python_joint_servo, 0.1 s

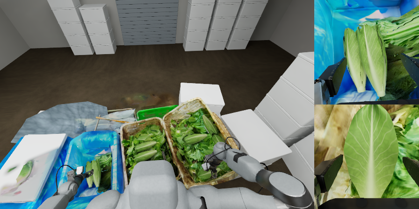R joints -55 -34 -3 125 26 1 -58, 213 -391 520, -11 6 -99, 97 24 -9, 91. L joints 8 34 67 -121 -93 9 -3, 276 547 476, 57 10 -82, 18 -98 0, 79. Camera -78 -18 1616, 68 -1 -73, -4 -100 -2
right.servo_j([-0.959, -0.590, -0.058, 2.178, 0.447, 0.010, -1.020])
right.gripper.move(0.091)
left.servo_j([0.138, 0.591, 1.177, -2.107, -1.627, 0.163, -0.060])
left.gripper.move(0.079)

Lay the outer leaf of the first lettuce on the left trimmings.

right.servo_j([-0.976, -0.573, -0.061, 2.172, 0.434, 0.002, -1.010])
right.gripper.move(0.092)
